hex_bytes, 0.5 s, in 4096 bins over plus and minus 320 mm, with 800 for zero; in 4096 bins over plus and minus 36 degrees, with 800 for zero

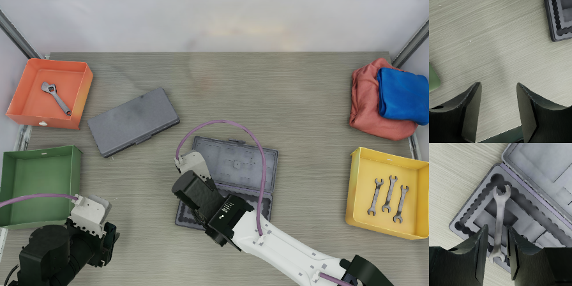R -40 800 157, -30 83 46, 87 5 49, 21. L -244 729 79, 28 68 68, 92 0 -38, 45. Camera 863, 0 93 37, 100 0 0

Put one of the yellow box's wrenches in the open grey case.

7E08058237F07E47E4EF780080080080080080085B
